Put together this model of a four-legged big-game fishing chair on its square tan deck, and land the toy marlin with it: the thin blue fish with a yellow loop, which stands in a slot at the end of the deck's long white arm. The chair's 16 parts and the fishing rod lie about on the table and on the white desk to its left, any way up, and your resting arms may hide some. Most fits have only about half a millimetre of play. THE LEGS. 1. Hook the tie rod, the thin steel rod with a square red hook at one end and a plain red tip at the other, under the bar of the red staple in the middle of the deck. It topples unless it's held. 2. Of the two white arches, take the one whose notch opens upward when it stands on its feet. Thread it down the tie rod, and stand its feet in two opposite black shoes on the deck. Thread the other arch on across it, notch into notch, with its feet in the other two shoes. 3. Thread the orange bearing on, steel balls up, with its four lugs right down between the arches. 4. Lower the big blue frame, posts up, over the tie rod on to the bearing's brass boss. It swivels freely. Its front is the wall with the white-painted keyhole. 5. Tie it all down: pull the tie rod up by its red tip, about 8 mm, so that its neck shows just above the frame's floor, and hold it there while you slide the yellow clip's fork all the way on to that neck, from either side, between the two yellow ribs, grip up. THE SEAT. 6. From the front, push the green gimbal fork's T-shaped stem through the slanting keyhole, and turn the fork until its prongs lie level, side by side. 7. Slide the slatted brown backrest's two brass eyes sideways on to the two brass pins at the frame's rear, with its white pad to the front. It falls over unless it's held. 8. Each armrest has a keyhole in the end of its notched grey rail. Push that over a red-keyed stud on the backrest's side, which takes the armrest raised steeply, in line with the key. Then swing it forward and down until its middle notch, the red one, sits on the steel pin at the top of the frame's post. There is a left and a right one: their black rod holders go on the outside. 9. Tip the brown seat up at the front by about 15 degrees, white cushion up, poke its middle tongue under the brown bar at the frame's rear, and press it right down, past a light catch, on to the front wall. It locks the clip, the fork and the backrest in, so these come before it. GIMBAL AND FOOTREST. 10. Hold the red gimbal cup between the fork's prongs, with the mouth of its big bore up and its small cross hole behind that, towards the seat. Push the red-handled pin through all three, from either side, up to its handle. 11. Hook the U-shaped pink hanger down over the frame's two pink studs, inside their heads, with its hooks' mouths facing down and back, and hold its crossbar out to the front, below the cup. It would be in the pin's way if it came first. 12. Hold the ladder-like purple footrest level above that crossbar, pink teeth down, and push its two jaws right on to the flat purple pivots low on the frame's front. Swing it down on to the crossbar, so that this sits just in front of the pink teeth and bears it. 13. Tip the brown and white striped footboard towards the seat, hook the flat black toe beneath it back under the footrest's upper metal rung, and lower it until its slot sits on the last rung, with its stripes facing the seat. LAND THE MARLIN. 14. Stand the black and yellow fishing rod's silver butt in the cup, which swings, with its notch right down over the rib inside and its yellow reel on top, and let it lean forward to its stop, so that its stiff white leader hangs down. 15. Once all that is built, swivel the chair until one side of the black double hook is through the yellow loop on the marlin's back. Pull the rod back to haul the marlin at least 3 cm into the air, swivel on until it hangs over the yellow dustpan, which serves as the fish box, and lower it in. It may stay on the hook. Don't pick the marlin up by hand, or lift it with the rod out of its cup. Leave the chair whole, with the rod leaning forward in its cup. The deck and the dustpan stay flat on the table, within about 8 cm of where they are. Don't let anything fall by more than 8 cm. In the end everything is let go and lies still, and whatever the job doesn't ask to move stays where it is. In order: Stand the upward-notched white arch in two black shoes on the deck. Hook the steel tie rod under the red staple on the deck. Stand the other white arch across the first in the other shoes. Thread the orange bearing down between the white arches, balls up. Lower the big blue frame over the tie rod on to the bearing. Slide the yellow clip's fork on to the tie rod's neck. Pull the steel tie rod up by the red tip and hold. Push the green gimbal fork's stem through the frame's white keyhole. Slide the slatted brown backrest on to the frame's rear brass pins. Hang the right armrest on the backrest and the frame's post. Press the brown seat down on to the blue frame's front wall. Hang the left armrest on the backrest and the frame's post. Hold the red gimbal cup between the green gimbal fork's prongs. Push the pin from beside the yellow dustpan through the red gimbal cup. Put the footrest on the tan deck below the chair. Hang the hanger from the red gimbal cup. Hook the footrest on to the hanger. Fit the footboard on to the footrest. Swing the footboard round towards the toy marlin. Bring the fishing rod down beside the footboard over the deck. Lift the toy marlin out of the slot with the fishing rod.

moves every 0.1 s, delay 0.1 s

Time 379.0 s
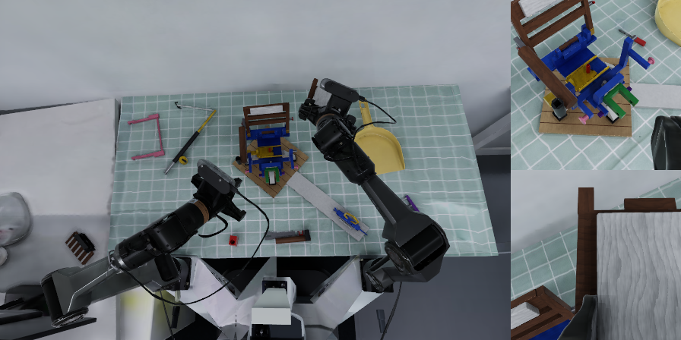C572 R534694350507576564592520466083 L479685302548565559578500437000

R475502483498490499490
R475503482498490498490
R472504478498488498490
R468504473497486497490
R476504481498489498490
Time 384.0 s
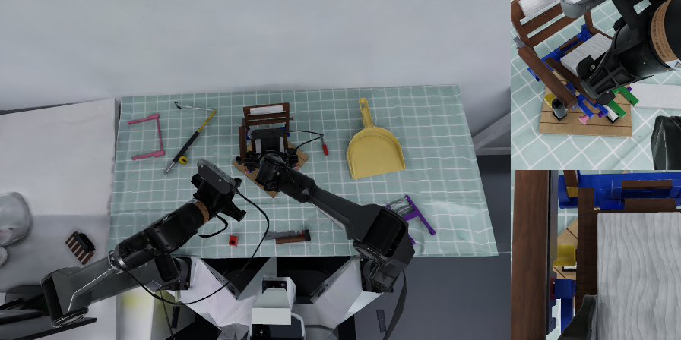C572 R497722331496588548600501506083 L479685302548565559578500437000

R499506503
R500504502
R500502500
hold
hold
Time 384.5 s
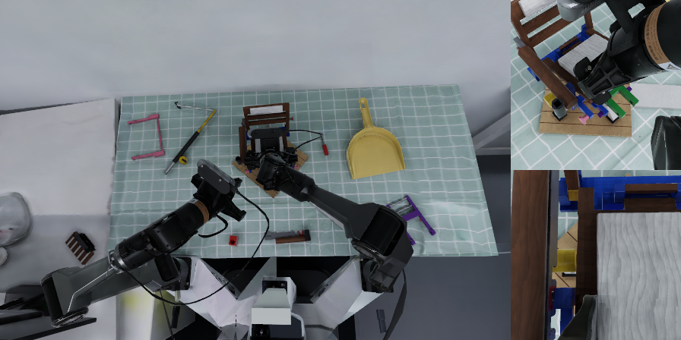C572 R497724333496587549600501506083 L479685302548565559578500437000

hold
R501503499502500500490
R501505499
R500504500
R499502500
R500501500
hold
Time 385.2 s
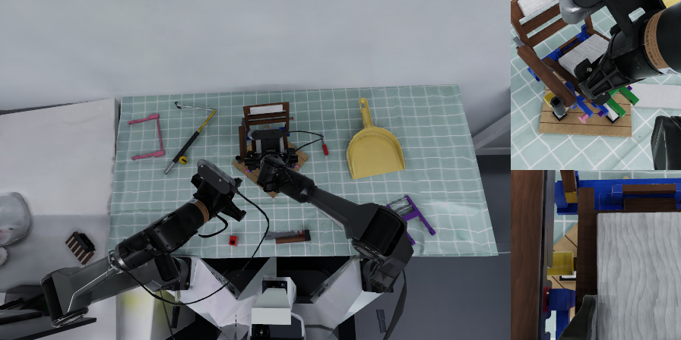C572 R497725333496586551600501506083 L479685302548565559578500437000

hold
hold
hold
R500501500
R499501501
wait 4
R500501501
hold
R501501501
R501501501
R500501501
R500501503501500500490
R500501504
R499502505502500500490
R499502507
R499502506
R499502506
R499502506
R499502506
R499502506
R500502506
R500502506
R499502506
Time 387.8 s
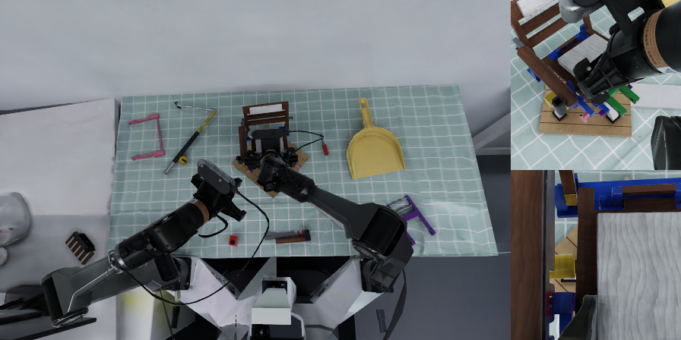C572 R497725333496586551600502506083 L479685302548565559578500437000

R499502506
R500501506
R500501506
R500502505
R500502506
R501498502499498500490
R502494498496497499490
R502494498497497499490
R501495498498498500490
R501497498
R500497498
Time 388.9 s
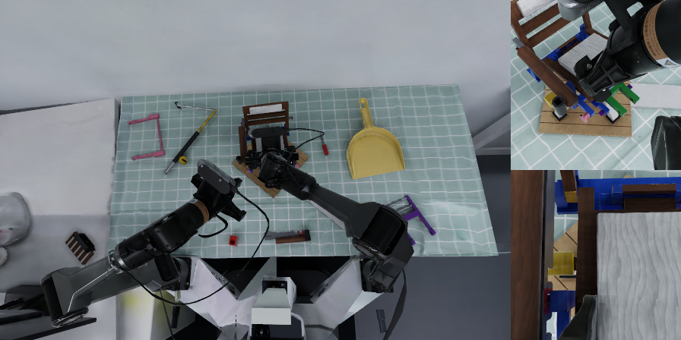C572 R497724334495587548600501508083 L479685302548565559578500437000

R500497498
R500496498
R500497498
R500497498
R500497499
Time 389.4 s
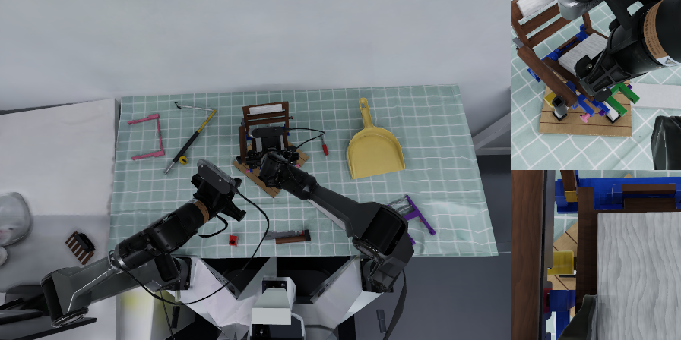C572 R498724334495588548600501509083 L479685302548565559578500437000

R500497499
R500498499
R500498499
R500498499
R500498499
R500498499
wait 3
R500501499
R499504498501500500490
R499504500
R500503501
R500503502
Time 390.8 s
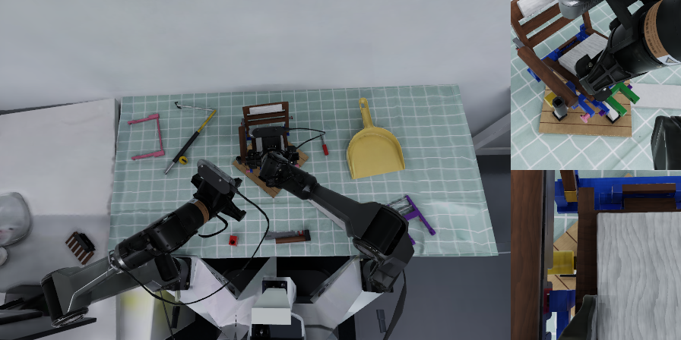C572 R498724333495588548600502508083 L479685302548565559578500437000

R501503502
R500503502
R500504501
R499504501
R498503502
R498503502
R498503502
R499503502
R499503502
R500503502
R501503503
R501503503
R500503502
R500503502
R499503502
R499503504501499500490
R499503505
R498503506502499500490
